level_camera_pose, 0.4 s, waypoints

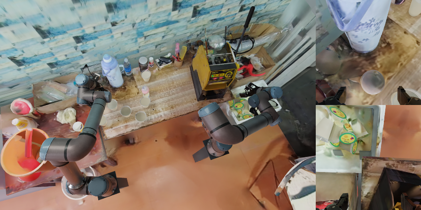R 677 1285 627, -17 89 43, -93 0 -36, 88. L -452 1320 673, 13 96 25, 89 0 -46, 88. Camera 1511, 0 93 38, 100 0 0
R669821407483589543407500464088 L387830418513596525589500454088

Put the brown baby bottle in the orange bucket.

L389854422513596525589500454088
